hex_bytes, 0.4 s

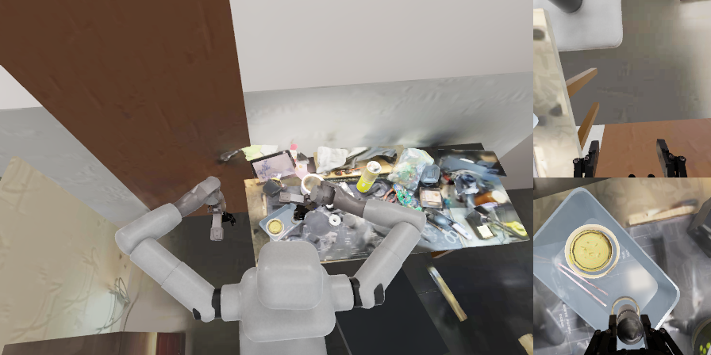R 110 1260 498, -34 94 5, 13 0 99, 28. L -221 1217 438, 0 99 -14, -100 -1 -4, 68. Camera 1344, -2 87 48, 100 2 0

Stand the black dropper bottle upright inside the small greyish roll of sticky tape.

7DE805862800800800B34800800800800800800099
